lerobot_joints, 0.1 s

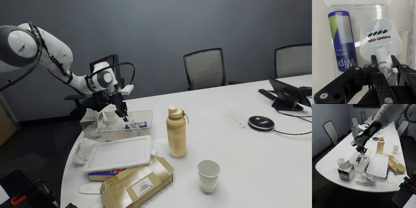R joints 21 58 -10 -78 -10 132 -98, 707 119 139, 4 -28 -96, -88 -47 10, 25. Camera 132 -537 658, 71 52 -46, 54 -83 -11
{"j1.pos": 21.2, "j2.pos": 58.0, "j3.pos": -10.2, "j4.pos": -78.0, "j5.pos": -10.1, "j6.pos": 132.3, "j7.pos": -97.6, "grip.pos": 28}

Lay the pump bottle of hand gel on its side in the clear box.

{"j1.pos": 22.3, "j2.pos": 62.2, "j3.pos": -9.7, "j4.pos": -75.5, "j5.pos": -9.8, "j6.pos": 133.7, "j7.pos": -94.4, "grip.pos": 0}
